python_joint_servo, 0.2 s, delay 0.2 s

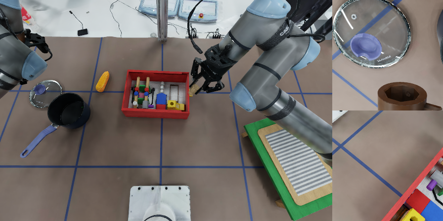R joints 51 -55 104 -89 145 -68, 476 -138 274, -18 39 -90, 79 61 11, 30. L joints -65 -120 -94 -45 -114 26, 543 570 236, -33 45 -83, -68 -73 -12, 54. Camera 188 -20 788, 36 -1 -93, 0 -100 1
right.servo_j([0.897, -0.961, 1.807, -1.551, 2.525, -1.189])
right.gripper.move(0.030)
left.servo_j([-1.137, -2.100, -1.638, -0.783, -1.992, 0.453])
left.gripper.move(0.054)

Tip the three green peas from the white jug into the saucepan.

right.gripper.move(0.000)
left.servo_j([-1.052, -1.832, -1.786, -1.222, -2.049, 0.214])
left.gripper.move(0.015)
